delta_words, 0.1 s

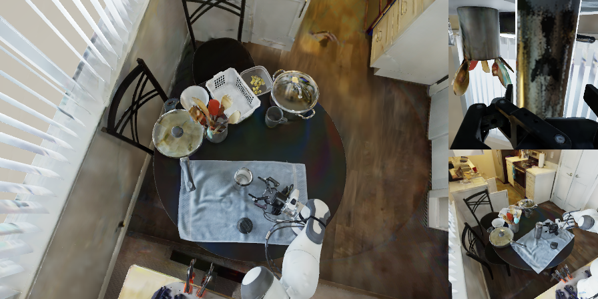R 130 1102 125, -86 1 52, -52 1 -86, 89. Camera 1228, -1 96 26, 100 1 0

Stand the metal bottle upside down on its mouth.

R left 1 down 5 ccw 1 tipleft 1 close 1
